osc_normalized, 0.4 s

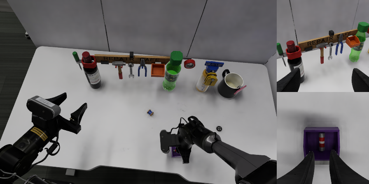R 219 -144 63, 0 2 -100, 99 13 0, 18. L 244 217 342, 88 -33 -34, -35 -94 0, 68. Camera -4 -7 938, 46 5 -89, 12 -99 0

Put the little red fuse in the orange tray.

[-0.005, 0.002, -0.145, 0.000, 0.000, 0.000, 0.65, 0.000, 0.000, 0.000, 0.000, 0.000, 0.000, -0.38]
